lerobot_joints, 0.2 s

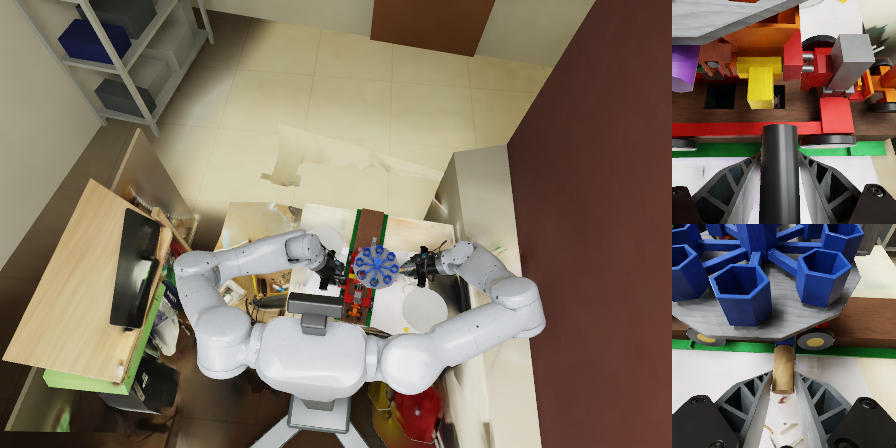R joints 13 -29 -61 -83 59 -23 45, 369 -244 105, 6 70 -71, 100 -8 1, 15. L joints 37 -53 -7 -99 -22 39 -42, 324 -32 60, -5 -50 -87, -100 10 0, 28. Camera -155 -47 1355, 48 3 -88, 10 -99 2
{"right_j1.pos": 13.2, "right_j2.pos": -28.6, "right_j3.pos": -60.7, "right_j4.pos": -83.1, "right_j5.pos": 59.1, "right_j6.pos": -23.3, "right_j7.pos": 45.4, "right_grip.pos": 18, "left_j1.pos": 37.2, "left_j2.pos": -53.1, "left_j3.pos": -6.9, "left_j4.pos": -99.1, "left_j5.pos": -21.6, "left_j6.pos": 38.5, "left_j7.pos": -42.3, "left_grip.pos": 34}

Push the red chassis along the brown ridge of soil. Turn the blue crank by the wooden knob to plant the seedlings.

{"right_j1.pos": 11.7, "right_j2.pos": -30.6, "right_j3.pos": -59.8, "right_j4.pos": -80.5, "right_j5.pos": 60.7, "right_j6.pos": -24.1, "right_j7.pos": 46.6, "right_grip.pos": 0, "left_j1.pos": 36.3, "left_j2.pos": -54.3, "left_j3.pos": -7.0, "left_j4.pos": -96.5, "left_j5.pos": -21.6, "left_j6.pos": 37.7, "left_j7.pos": -43.2, "left_grip.pos": 21}
